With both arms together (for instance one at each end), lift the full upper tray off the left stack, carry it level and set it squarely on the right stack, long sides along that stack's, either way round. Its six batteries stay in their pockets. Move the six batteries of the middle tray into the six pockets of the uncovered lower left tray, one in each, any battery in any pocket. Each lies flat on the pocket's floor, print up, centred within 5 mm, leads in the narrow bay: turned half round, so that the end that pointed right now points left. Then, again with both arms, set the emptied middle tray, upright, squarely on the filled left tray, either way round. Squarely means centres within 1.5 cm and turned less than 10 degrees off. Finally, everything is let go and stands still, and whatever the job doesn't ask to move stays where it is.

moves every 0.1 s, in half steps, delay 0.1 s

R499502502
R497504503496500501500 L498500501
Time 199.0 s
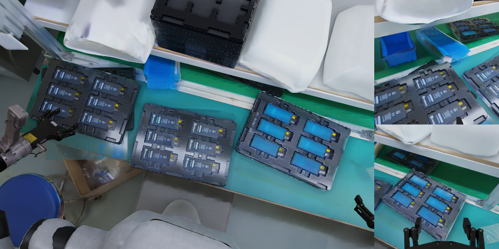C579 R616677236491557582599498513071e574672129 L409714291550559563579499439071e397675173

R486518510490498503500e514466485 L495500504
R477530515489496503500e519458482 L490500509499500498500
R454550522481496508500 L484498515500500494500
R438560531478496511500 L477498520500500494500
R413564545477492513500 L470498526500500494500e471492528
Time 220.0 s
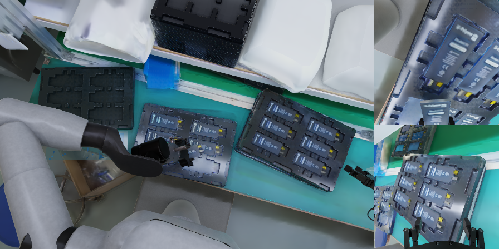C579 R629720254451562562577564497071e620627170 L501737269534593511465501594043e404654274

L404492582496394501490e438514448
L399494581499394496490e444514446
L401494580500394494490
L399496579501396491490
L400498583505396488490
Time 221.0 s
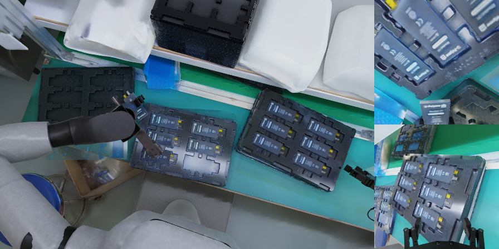C579 R629720254451562562577564497071e620627170 L452735311489590542424520438043e387656259

L403508580519402486490
L417508571519414488490
L426508564520424490490
L447508545515442493490
L460506533510458497490
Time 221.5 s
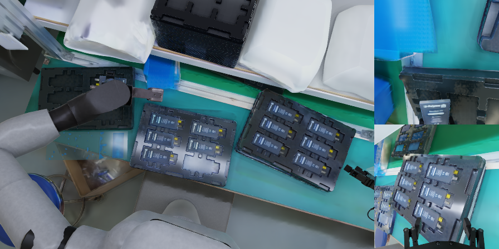C579 R629720254451562562577564497071e620627170 L429737330465585539495540408043e390660260

L481504518504478499490
L491500511500490500490
L499500504
hold
hold
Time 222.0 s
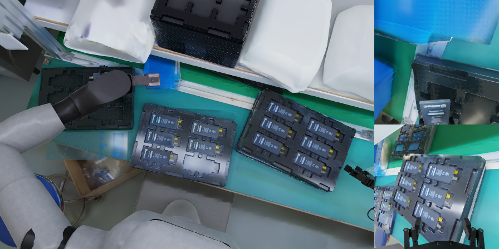C579 R629720254451562562577564497071e620627170 L426738332461585536504541409043e392662262

hold
L500502500
L501504498500504500490
L503512497
L503520495500506500490
L501518498
L501514496
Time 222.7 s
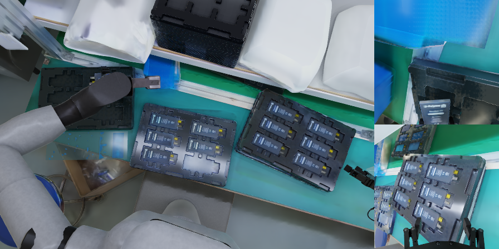C579 R629720254451562562577564497071e620627170 L427740332462585538501541409043e392663261

L499508498499500498514e500492506
L499504498499500498512e500488506
L496496501501500502509
L499496496
L501486496
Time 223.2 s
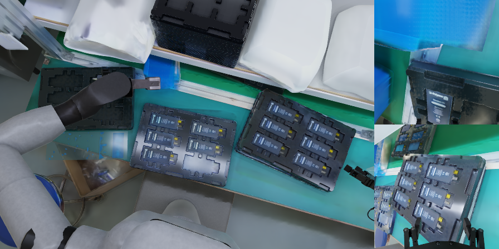C579 R629720254451562562577564497071e620627170 L427741332463585538501541409053e392661262

L501478498498502499500
L512474492494514502500
L524476484490526503500
L549482468481550506500
L566486457475568508500e492460509
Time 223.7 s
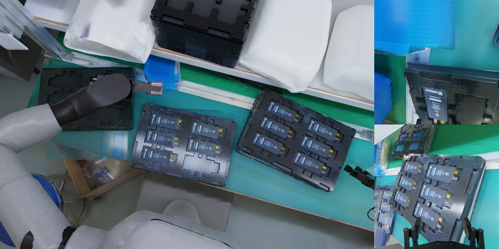C579 R629720254451562562577564497071e620627170 L433736328469587537482533407053e391657263

L587488442471586509500e495460512
L596486439470600511500
L602490431472606511500
L606490430476610509500
L610494429481612506500
